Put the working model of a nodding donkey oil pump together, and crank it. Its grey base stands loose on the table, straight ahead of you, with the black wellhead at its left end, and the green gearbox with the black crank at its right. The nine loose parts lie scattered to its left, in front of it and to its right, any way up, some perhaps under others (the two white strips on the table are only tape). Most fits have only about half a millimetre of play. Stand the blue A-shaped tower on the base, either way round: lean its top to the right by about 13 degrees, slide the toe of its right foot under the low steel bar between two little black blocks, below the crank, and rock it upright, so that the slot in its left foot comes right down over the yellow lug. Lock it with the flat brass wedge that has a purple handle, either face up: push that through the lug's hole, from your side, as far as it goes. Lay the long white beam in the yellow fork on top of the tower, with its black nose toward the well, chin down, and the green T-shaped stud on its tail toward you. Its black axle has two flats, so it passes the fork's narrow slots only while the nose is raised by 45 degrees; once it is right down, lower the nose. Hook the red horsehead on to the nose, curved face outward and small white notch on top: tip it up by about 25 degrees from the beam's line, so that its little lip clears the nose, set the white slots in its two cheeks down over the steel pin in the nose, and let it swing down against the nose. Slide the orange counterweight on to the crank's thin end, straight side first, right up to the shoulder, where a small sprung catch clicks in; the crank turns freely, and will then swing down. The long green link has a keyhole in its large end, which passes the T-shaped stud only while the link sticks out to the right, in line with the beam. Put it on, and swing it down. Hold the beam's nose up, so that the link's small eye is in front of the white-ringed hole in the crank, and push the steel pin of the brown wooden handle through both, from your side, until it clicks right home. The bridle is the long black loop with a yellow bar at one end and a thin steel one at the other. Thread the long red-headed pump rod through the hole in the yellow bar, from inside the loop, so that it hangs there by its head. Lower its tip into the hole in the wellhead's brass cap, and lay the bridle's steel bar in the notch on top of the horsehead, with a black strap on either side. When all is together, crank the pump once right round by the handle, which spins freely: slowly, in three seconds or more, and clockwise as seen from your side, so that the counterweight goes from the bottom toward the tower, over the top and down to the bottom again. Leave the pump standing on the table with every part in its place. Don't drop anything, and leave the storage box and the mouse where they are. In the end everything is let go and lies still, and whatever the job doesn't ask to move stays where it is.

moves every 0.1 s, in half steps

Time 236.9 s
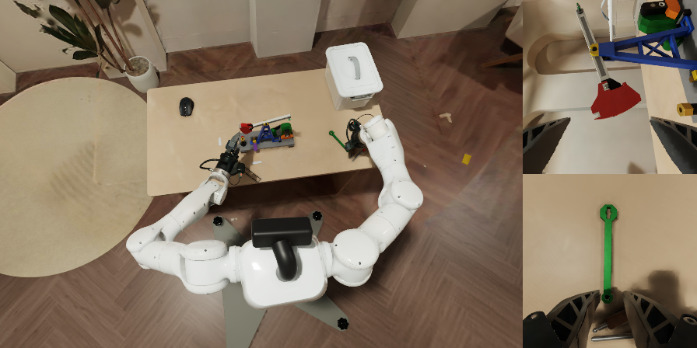C571 R604811397485596522580499560031e613726307 L477773388537501593496600500084e408743271

R490550506
R496536504
R500532504
R500522502
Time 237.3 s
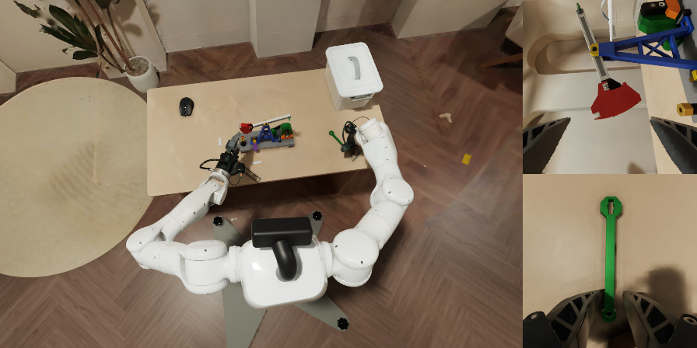C571 R602818398484596521580500560031e608729310 L477773388537501593496600500084e408743271

R502510498
hold
R502502498500500498469
R502502498500500500469
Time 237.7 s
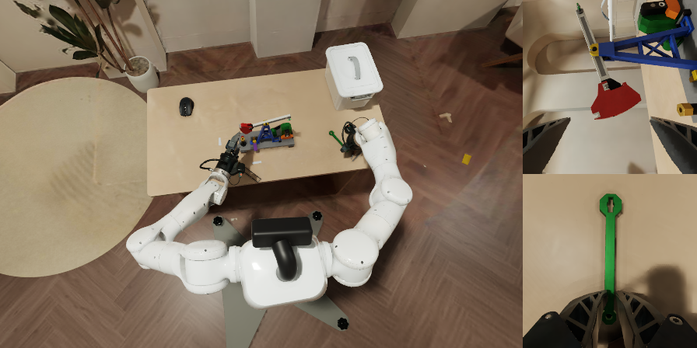C571 R602818398485597521580499560017e608729310 L477773388537501593496600500084e408743271

R500502498500500500483
R502502498500502500492
R502490498500502500492
R502476498500500500492
